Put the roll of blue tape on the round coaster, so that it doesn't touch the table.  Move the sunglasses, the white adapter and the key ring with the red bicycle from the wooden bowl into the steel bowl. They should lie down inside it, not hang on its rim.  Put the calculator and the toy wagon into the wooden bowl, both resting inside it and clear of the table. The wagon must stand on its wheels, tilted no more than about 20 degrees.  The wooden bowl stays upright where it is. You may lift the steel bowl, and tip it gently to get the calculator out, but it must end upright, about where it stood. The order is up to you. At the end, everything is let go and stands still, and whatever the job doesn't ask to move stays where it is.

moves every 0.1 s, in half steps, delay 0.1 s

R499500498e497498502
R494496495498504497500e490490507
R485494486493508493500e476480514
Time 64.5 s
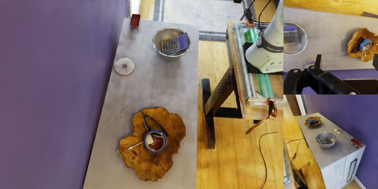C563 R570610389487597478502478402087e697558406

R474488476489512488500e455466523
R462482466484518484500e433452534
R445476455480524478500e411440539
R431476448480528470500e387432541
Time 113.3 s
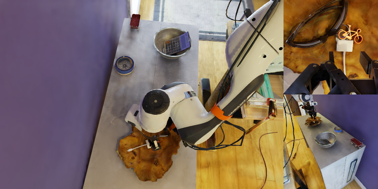C563 R509708305498600500531500405049e598579352

R495554489497514502500
R494550487497510502500
R493548486497506499500
R491544484
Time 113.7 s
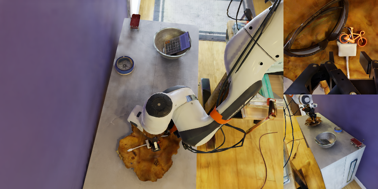C563 R509713305497600500527501404049e598581351

R490536482
R488534479
R485532479496504501500
R485534479496504501500
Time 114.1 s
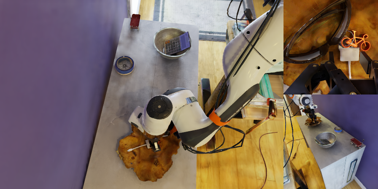C563 R510717306497600501527502404049e597583350

R485534479494504499500
R485536479494504499500
R485530479494502499500
R485526479
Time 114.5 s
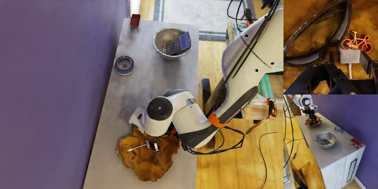C563 R510719305497600501526502404049e597584349

R485522479
R486518480494502499500
R486518480494502499500
R486518483
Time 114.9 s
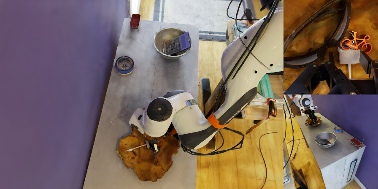C563 R509720304497600500526501403049e596586349

R489516488
R493510493
R495500496
hold
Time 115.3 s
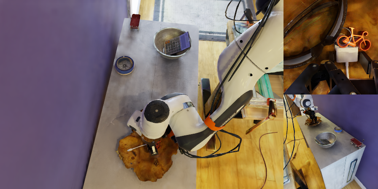C563 R508722303497600499525499403049e595588348

hold
R502500503
R502500503
R502500503
R503500505
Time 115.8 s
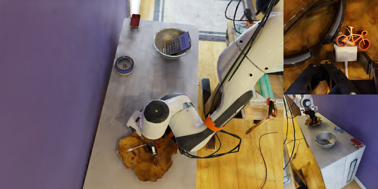C563 R508722302497600498525499403049e595588348

R503500505
R503500505
R502500503
R502500503502500499460
R502500503502500499460
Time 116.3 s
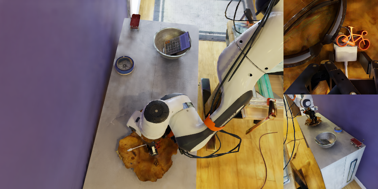C563 R508721302497600498526499403045e595588348

R503502505502502499460
R502502503502502499464
R502500503500502500464
R502500503500502500464
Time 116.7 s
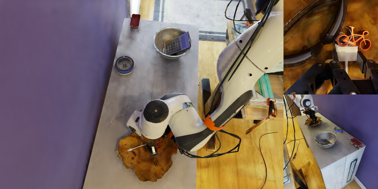C563 R508722303497600498526499403036e595588349

hold
hold
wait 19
R499482498
R498466497
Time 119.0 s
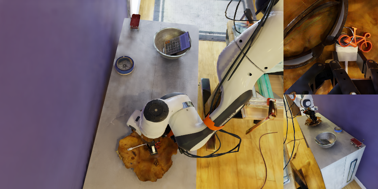C563 R508722303497600498525499403036e595588349

R498440497
R497414495
R498380501
R503354508
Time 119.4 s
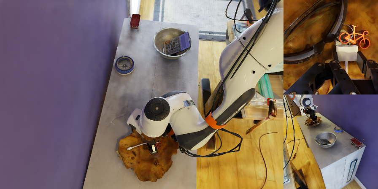C563 R507717303496600498524499403036e596585349

R510362532502492496490
R517378554502484496490
R522412575504474495490
R523436586505466497490
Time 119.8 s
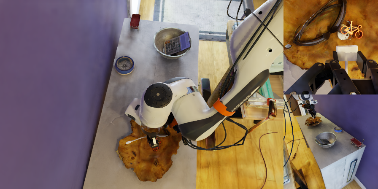C563 R508700309497600499528500404036e601574354

R522456592505462497490
R517464592502462496490
R513466590501462497490
R509464591500462500490
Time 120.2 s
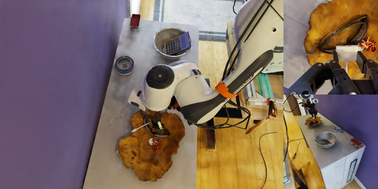C563 R512698321500600502540502409036e602567360

R507464588500462500490
R507464588501464502490
R506462586499464503490
R504464587499462503490
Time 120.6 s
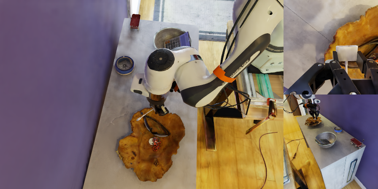C563 R515698337502600504555503417036e603561366

R504464587498462501490
R501462587498462501490
R499462588499464503490
R498462586499464503490
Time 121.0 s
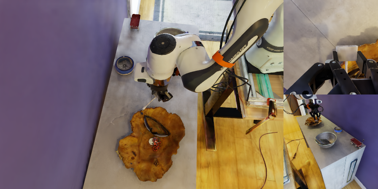C563 R518697351503600506568502426036e604557373

R498464586499464503490
R498464586499462503490
R497464587499462503490
R495464588499462503490
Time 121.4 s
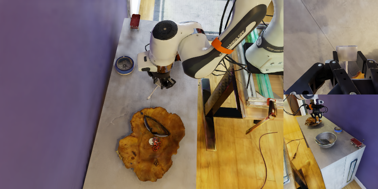C563 R521696365504600507578502438036e605554378

R495464588499464503490
R493462589501464504490
R493462589501464504490
R492464588501464504490
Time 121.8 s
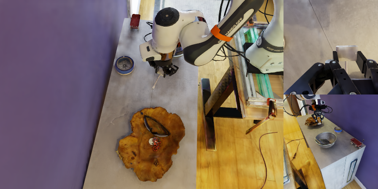C563 R523695379504599510587501450036e607551384

R492464588499464503490
R491464589499462503490
R490464592501462504490
R490464592499464506490
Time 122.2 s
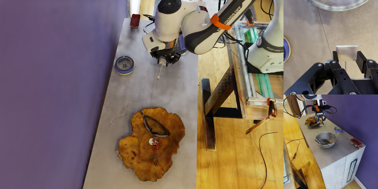C563 R526694390504599511593500462036e608549389

R490464592499464506490
R490464592501464504490
R488464593501464504490
R487464594501464504490
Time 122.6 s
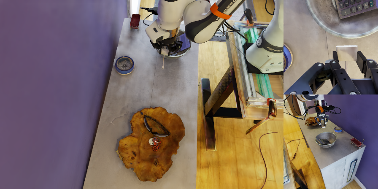C563 R528694404504599512597499477036e610547394

R488464596501464504490
R486464597501464504490
R487466598502462506490
R486468592502464506490
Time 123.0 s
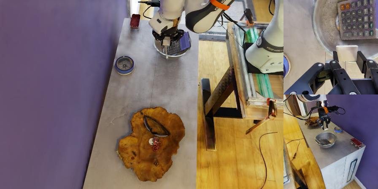C563 R531693419503599514600498494036e611546398

R483470570502470506490
R480480560502476506490
R476488550502480506490
R475494549502482506490
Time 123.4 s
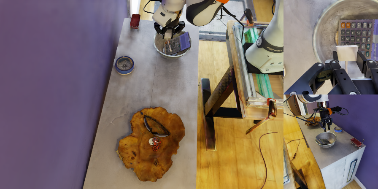C563 R533693427502599514600497505036e611546401

R474496547502484506490
R471496539502488506490
R467498530502490506490
R465502524501492504490
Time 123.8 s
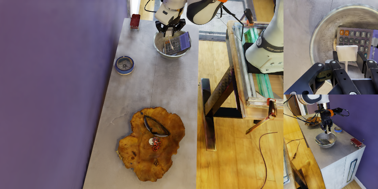C563 R534694431501599515600498509036e611546402

R465504519501494504490
R463506520501496504490
R460506520502496506490
R460502520502496506490
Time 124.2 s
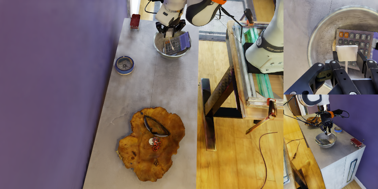C563 R534697432502599515599497510036e609547401

R459496518502494506490
R460492515500494507490
R460488515499496506490
R460486515499496506490
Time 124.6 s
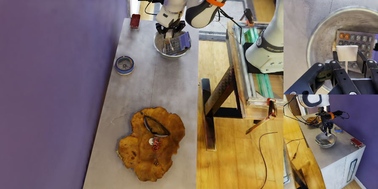C563 R534699433501599515599497510036e607548401

R460484515499496506490
R459484514501496504490
R463486513501496504490
R472490509
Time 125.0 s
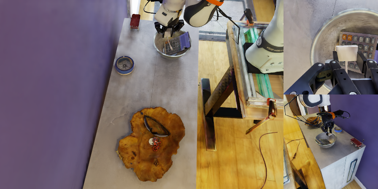C563 R532698434499599515599499511036e607548401

R486498505
R497502502
hold
R503502498
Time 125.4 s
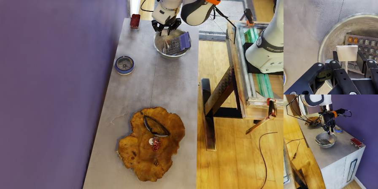C563 R529697435498599515599500512036e606549401

R503500498
hold
R503498498
hold
R503498498
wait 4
R501518502
R502540506
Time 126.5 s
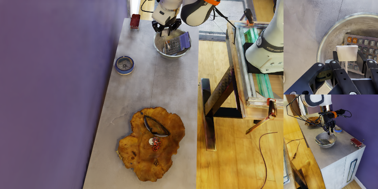C563 R529697435499599515599499512036e605549401

R502560511500502500490
R501570516
R496560519
R494554519
